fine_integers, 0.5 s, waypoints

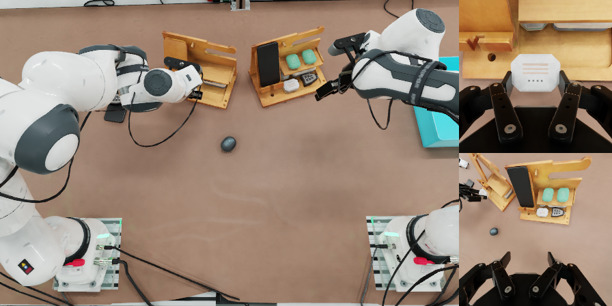R 416 -258 217, 8 32 -95, 41 -87 -26, 88. L 520 202 65, 43 -7 -90, -26 -96 -5, 60. Camera -48 26 1045, 32 2 -95, -1 -100 -3
41639,-25797,21715,-27756,-5849,-2108,8812,51976,20208,6473,30216,-4225,6934,6020

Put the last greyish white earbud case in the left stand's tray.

41639,-25801,21713,-27760,-5849,-2111,8820,53779,19442,4658,30060,-4593,7045,2036
